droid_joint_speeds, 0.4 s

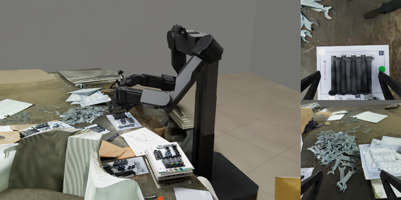R joints 8 13 -10 -110 -17 4 33, 419 -297 120, 94 1 -33, 0 -100 -3, 99. L joints 43 -3 -55 64 36 -44 -65, 435 -96 38, 2 -43 -90, -100 -2 -1, 99. Camera 889 1755 808, -31 -89 -34, -94 34 0

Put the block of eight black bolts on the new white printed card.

[0.00, 0.00, 0.00, 0.00, 0.00, 0.00, 0.00, 0.01, 0.00, 0.01, -0.02, -0.05, -0.05, -0.02, 0.08, 0.01]
